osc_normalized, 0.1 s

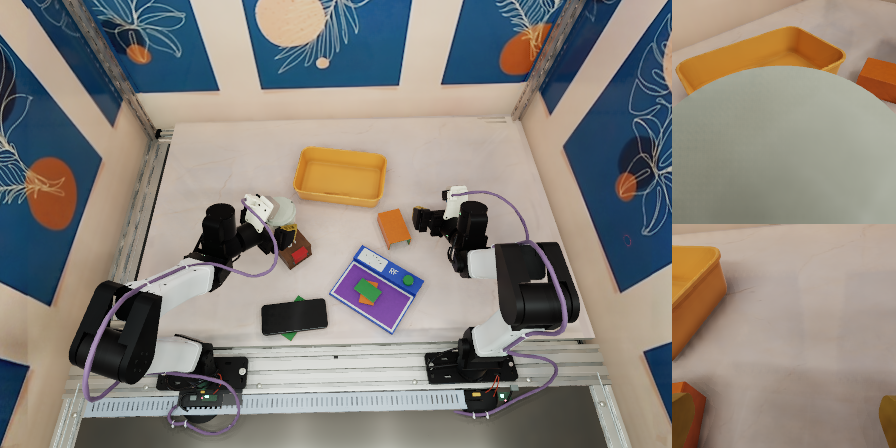R 385 -273 74, 87 19 -45, 14 -98 -15, 93. L 331 124 137, 65 -67 -35, -72 -70 1, 74. Camera -172 -12 961, 51 0 -86, -2 -100 -2

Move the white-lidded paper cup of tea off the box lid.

[0.000, 0.000, 0.000, 0.000, 0.000, 0.000, -1.00, -0.007, 0.005, 0.066, 0.006, 0.033, 0.001, -0.48]
